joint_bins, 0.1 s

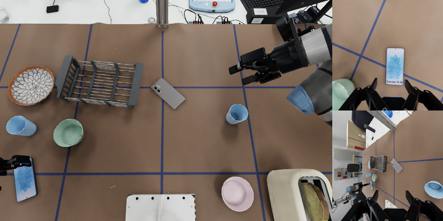R joints 59 -72 102 -30 147 89, 473 -238 305, 0 71 -71, -1 -71 -71, 87. L joints -25 -62 -116 -137 -108 85, 228 541 59, 0 0 -100, -36 93 0, 88. Camera 188 -17 791, 35 -1 -94, -1 -100 1

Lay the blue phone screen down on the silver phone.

128 128 128 128 128 128 255 129 127 129 127 128 127 255
